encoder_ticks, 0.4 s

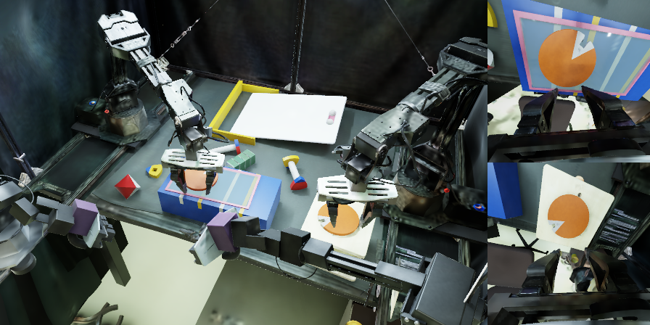R joints 58 -7 20 -1 78 133, -269 -307 170, 2 0 -100, 29 -96 1, 50. L joints -31 23 -8 0 73 -136, -250 73 101, -2 -1 -100, 24 -97 1, 50. Camera -799 -279 800, 68 27 -68, 37 -93 0
2708,1965,2272,2038,2930,3558,50,1697,2305,1961,2043,2873,500,50

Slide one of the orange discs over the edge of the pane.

2704,1972,2280,2036,2913,3555,50,1699,2303,1967,2044,2875,505,50
